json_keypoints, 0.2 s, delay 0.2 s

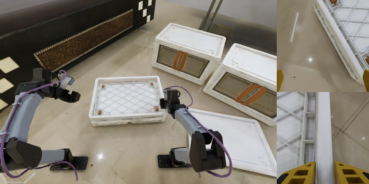R 357 -280 121, 70 4 -71, 5 -100 0, 18. L 329 303 248, 53 -25 -81, -41 -91 1, 93. Camera -114 -67 831, 61 -4 -79, -2 -100 3
{"right": {"points": [273.0, -284.4, 205.8, 356.3, -261.0, 120.6, 358.3, -298.8, 120.6]}, "left": {"points": [265.1, 333.1, 344.7, 306.1, 251.5, 248.5, 352.2, 354.7, 247.1]}}

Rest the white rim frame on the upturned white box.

{"right": {"points": [265.0, -289.5, 190.0, 344.9, -256.1, 101.2, 348.8, -317.9, 103.2]}, "left": {"points": [265.1, 333.0, 344.4, 306.2, 251.6, 248.2, 352.3, 354.5, 246.9]}}
